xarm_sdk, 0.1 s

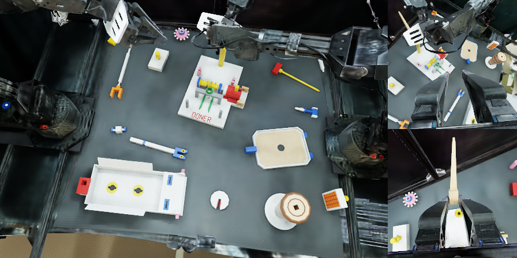R 289 -33 157, 72 -15 -67, -32 -94 -13, 15. L 75 122 359, 20 -77 -61, -85 -44 28, 20. Camera -305 21 802, 38 2 -93, 9 -100 1
right.set_servo_cartesian([289.4, -33.2, 156.8, -168.8, -46.8, -27.1])
right.set_gripper_position(196)
left.set_servo_cartesian([74.5, 121.9, 359.3, 155.3, -48.0, -43.9])
left.set_gripper_position(256)

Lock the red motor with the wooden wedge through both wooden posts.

right.set_servo_cartesian([264.4, -14.3, 190.7, -168.6, -54.4, -17.8])
right.set_gripper_position(0)
left.set_servo_cartesian([76.6, 122.6, 362.5, 154.7, -48.7, -43.3])
left.set_gripper_position(250)
